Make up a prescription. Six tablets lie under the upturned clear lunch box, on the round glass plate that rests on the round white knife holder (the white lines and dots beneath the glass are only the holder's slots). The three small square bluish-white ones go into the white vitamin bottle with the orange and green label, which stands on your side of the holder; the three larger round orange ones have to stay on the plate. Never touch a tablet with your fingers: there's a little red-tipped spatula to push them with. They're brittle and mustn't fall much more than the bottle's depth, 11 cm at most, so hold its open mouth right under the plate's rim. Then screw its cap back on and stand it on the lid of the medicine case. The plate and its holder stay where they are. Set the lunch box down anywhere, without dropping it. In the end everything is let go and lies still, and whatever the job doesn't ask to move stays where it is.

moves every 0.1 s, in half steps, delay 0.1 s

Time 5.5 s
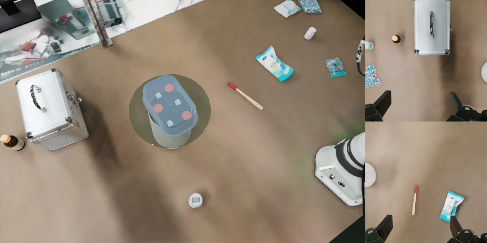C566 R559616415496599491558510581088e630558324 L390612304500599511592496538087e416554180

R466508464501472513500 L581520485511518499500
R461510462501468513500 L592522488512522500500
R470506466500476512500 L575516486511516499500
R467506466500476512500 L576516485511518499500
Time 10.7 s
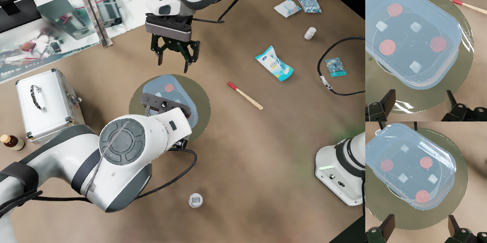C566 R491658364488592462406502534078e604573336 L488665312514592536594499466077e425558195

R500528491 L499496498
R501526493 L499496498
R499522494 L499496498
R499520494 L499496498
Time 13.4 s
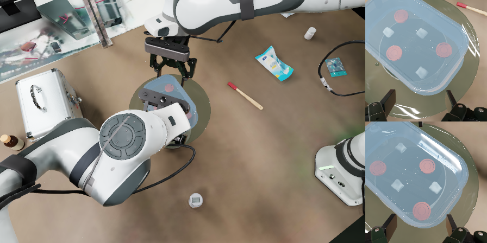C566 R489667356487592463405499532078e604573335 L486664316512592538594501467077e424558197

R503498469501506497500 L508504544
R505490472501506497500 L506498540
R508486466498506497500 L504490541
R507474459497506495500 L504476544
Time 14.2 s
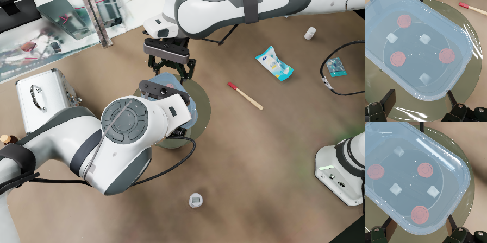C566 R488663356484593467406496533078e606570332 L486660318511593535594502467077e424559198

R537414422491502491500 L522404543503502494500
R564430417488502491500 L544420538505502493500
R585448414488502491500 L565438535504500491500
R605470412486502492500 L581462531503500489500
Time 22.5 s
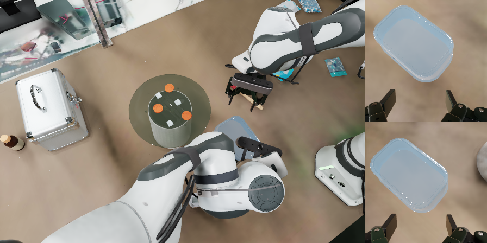C566 R553697350487592464407502538078e628556314 L549696296514593534592500461077e448580221

R474486462510532492500 L450404500493530508500
R475486459512532493500 L438396495492530511500
R480490461512534493500 L432400485493530513500
R480490461512534493500 L428404478492530514500
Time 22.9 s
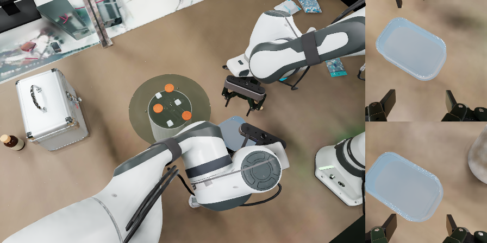C566 R549694344488594469415506552078e630555310 L546682298518595526585499447077e442576220

R481490462512534493500 L426408474492530514500
R481492465512534493500 L426410474493530513500
R482492467512534493500 L420416476495530512500
R483492469514532492500 L414420477497530511500
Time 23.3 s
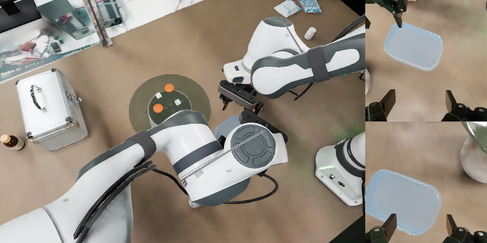C566 R545691338488596474426508566078e632555305 L539668296519597518574498433077e435570216

R483492469514532492500 L407424476497530511500
R488496479511524496500 L422446479500520512500
R487496477511524496500 L416452480501518511500
R486496478510526494500 L412456478502518508500
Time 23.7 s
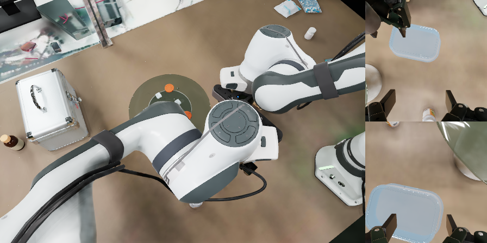C566 R542690333489597480436508577078e633554302 L531658295520597513564498423077e429565209

R483494473510530494500 L400452476501520506500
R484496479510522497500 L408464482502514508500
R480494477510522497500 L398470481505512509500
R479492475510524497500 L396474478506512506500
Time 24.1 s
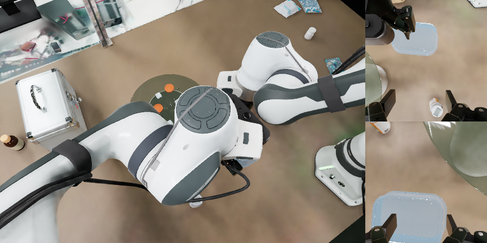C566 R540688329491598485447508585078e634554299 L522652294523597510555495417077e427561201

R475492471510530497500 L386474476506514503500
R476492477508522498500 L398482481508508507500
R474492473506522499500 L392486482510504506500
R471492473506524499500 L388490480509504504500
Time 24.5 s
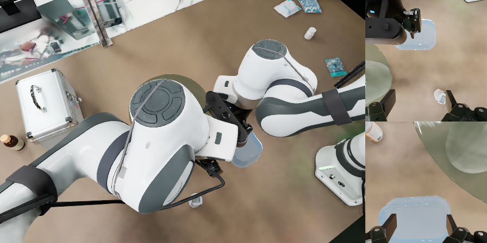C566 R538687325493599489460507591078e634554297 L512648292527596508548494412077e427557190

R468492467505528497500 L377492481510506501500
R474494473505522497500 L394494486509502504500
R475494471503522498500 L390494483509502504500
R474494469503526496500 L392494478509504500500
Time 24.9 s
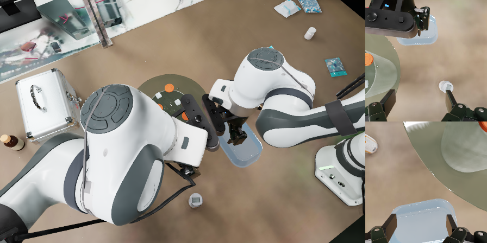C566 R535686321494600493472505596078e634554296 L500647292531594510543495410077e429555179

R472494463503530496500 L382494476508506498500
R476496470503522496500 L401494477507502501500
R474498466501522497500 L403492474506502499500
R473498464500524496500 L406492470505504497500
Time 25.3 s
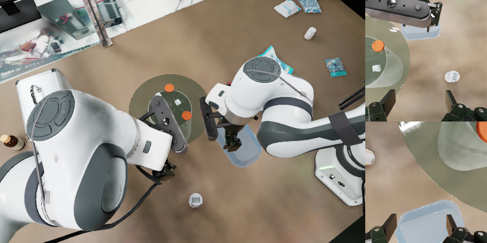C566 R533684316495600497486502599078e634555295 L487646292535593512539497408077e429555172

R470498462500528496500 L396492469506508494500
R471500468498522497500 L413494471503504498500
R469504465496522497500 L413492471504504495500
R468506463495524496500 L414492468503506494500
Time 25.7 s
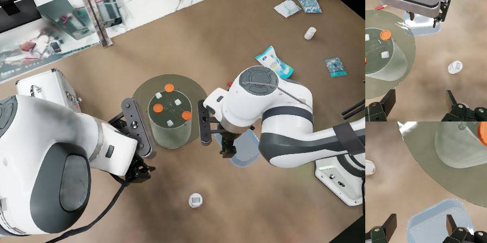C566 R531682311497600500500500600078e633555294 L475645291540591513535498406077e428555167

R464508456495528496500 L404492467504508491500
R467508461494522497500 L421494468503506494500
R463508454494526497500 L420496467505508488500
R463508450494530497500 L419498465505512481500
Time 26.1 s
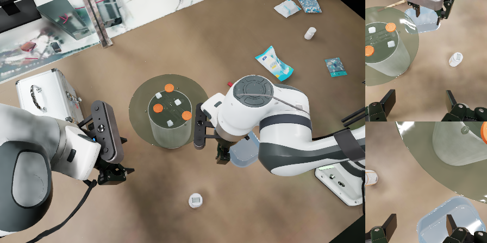C566 R528682307498600502514499599078e631555295 L463645290546588513530498405077e427555165

R463508450494530497500 L423498465504512479500
R459508438495534498494 L433504466505516472500
R454508429493540499494 L450508468504518466500
R451508420493546499493 L473514472504520461505
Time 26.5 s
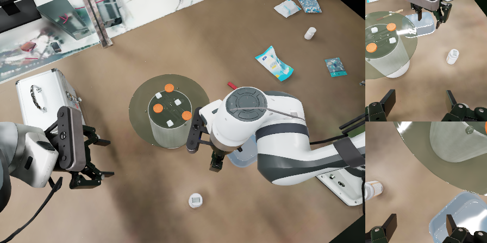C566 R525682300499600504533497594072e629555297 L453644287559580512521499402077e423554166

R451510411490548499500 L489522476502522458505
R450510406488550500500 L507528484501522456507
R450512406488550500500 L521532488500524454500
R450512406488550500500 L529534491499524453500
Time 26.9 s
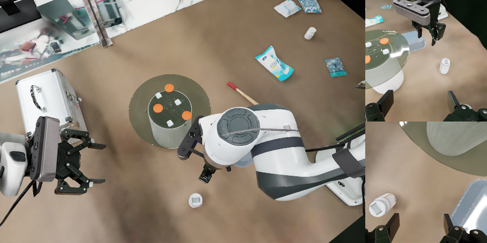C566 R520682290499600505557497582071e624556300 L452646285576564506509500400084e419554172

R450512406488550500500 L533530493499524453500
R451512404488550500500 L530526497497524454500
R451512404488550500500 L530524500497524454500
R457532419488540500495 L520516503496516468500
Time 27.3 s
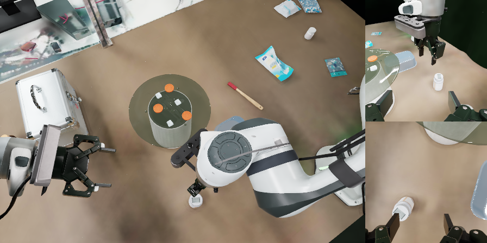C566 R515682278499600504577498563071e617558303 L458651283590544497496501400084e415555184

R462548436490530499495 L509510504496510480500
R471558452489522497495 L501502502495506491500
R475548463489514497500 L501492497495504496500
R476544470487506498500 L499490494
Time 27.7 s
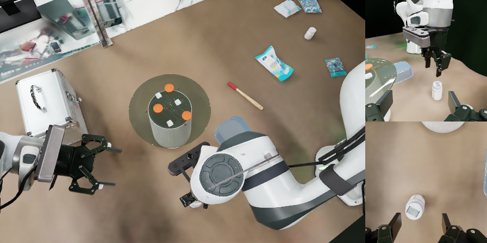C566 R513687273500600505586497551066e611561306 L459653285593537494492502400084e412557193

R477538474489502501500 L498492492
R479536475489500501500 L497496490
R481536474490500503500 L497496490
R483534473490498503500 L499496489
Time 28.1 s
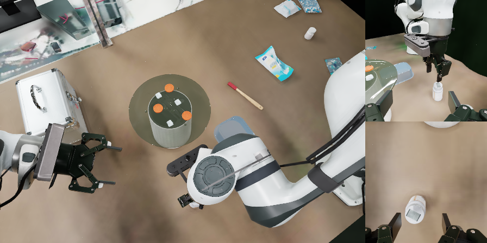C566 R513691273501600504587497550066e607563308 L459652285593537494492502400084e412557193

R483534473490498503500 L499496489
R484534475490498503500 L497496490
R484532475490500503500 L497496490
R485526476490500503500 L497496490
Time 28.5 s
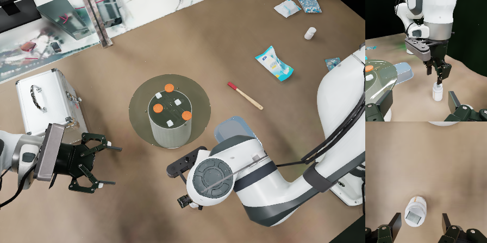C566 R512693273501600504586497550066e605564308 L459652285593537494492503400084e412557193

R486520476489498501500 L499498489
R486516476490498503500 L499498489
R486514476490498503500 L497498490
R486514476490498503500 L497500490
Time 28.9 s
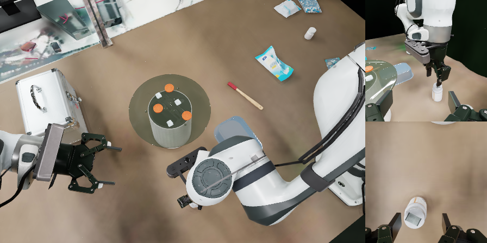C566 R512694273501600504587497550066e605564309 L459652285593536493492502400084e412557193

R486514476490498503500 L498500492
R486514476490498503500 L498500492
R486514476490498503500 L498500492
R488514479491498500500 L498500492
R494510485493498499500 L498500492
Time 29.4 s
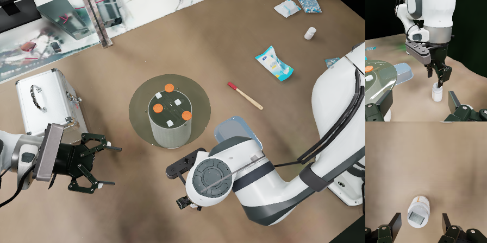C566 R511696271500600501586500550066e604565309 L459652285593536493492502400084e412557193

R495504491 L498500492
R494498494 L499502494
R495496496 L499502494
R496496497 L499504494
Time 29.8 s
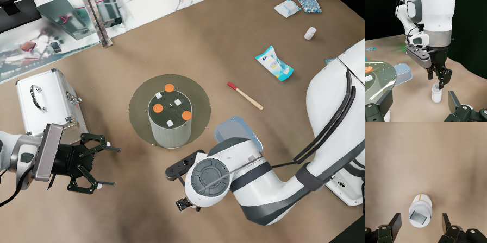C566 R511697270500600500587500550066e603566310 L459651284593535493492501400084e412557193

R496496497 L499504494
R496496497 L499504494
R496496497 L499504494
R496496497 L499504494
R496496497 L499504494
R496496497 L499504494
L497504495
L497504495
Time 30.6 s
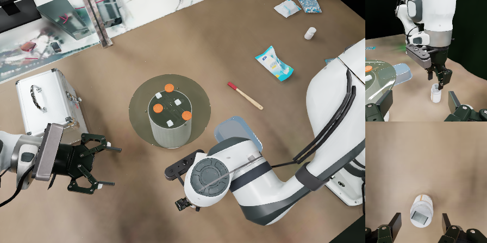C566 R510696270500600500586500550066e602566310 L459651284593535493492500400084e412557193

L497504495
L497504495
L497504495
L498502497
hold
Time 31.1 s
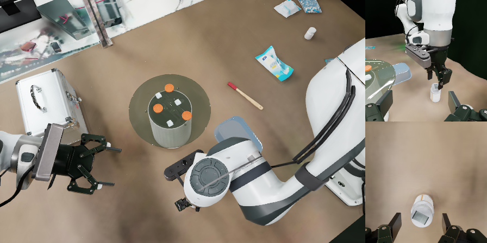C566 R510696270500600500586500551066e602566310 L459652284593536492492500400084e412557193

hold
hold
hold
hold
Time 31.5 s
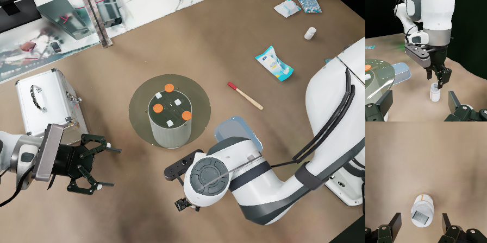C566 R510696270500600499586501551066e602566311 L459652284593536492492500400084e412557193

hold
R503510496
R504518495
R503526494
R502532492
R500534491503502501494
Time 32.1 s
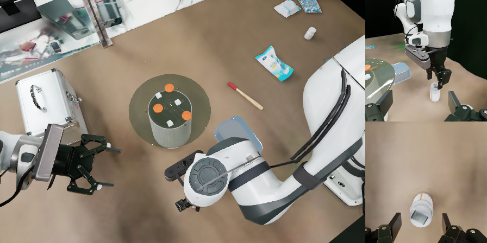C566 R511698269501600498586500551066e601567311 L459652284593536492492500400084e412557193

R497536495504502503494
R495528498505502504494
R492518502506502506500
R491510505506502506460
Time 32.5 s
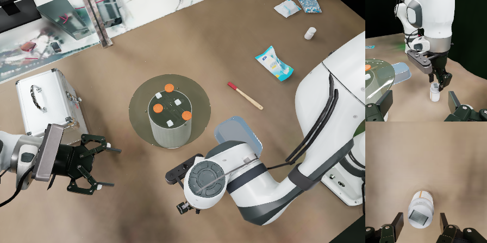C566 R512702267502600497586500552060e599568312 L459652284593536492492500400084e412557193

R492506507507502505460
R492504507507504505460
R492504507507504505460
R493504508507504505462
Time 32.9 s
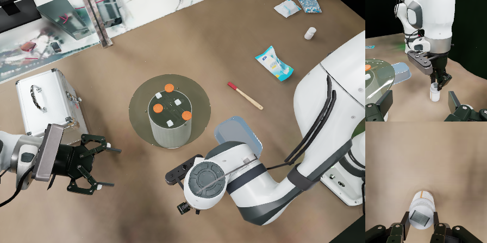C566 R512702267502600497586500552038e598569312 L459652284593536492492500400084e412557193

R493504508507502505462
R493504508506502503462
R493504508506502503490
R493504508506502503490
R493504508506502503490
R493504508506502503490
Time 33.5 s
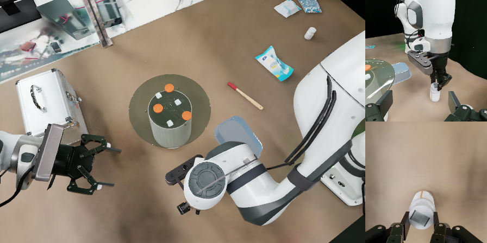C566 R511702267502600497586500552038e598569312 L459652284593536492492500400084e412557193

R493464508505502504490
R493424508
R490384510
R493354513
